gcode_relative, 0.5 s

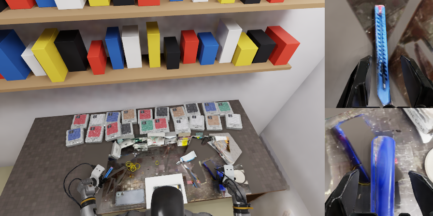R 259 -318 54, 60 -1 -80, -2 -100 -1, 59. L 237 381 31, 51 -24 -83, -43 -90 0, 32. Camera -84 19 1079, 64 2 -77, 3 -100 0

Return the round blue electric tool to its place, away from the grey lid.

T1 G91 G1 X-0.1 Y-0.2 Z-25.3 A0.0 B0.0 C0.0 S56.3
T2 G91 G1 X34.5 Y-92.0 Z7.2 A0.5 B0.7 C-19.6 S32.9
